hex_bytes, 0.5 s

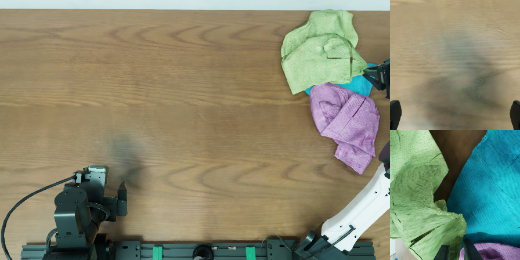R 500 822 467, -40 71 58, 37 71 -60, 10. L -208 802 144, 4 66 75, 100 3 -8, 90. Camera 908, 1 94 33, 100 -2 0

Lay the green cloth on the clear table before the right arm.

50A6BA8C380F6A36C3FFF87F8A18967277237B60F0
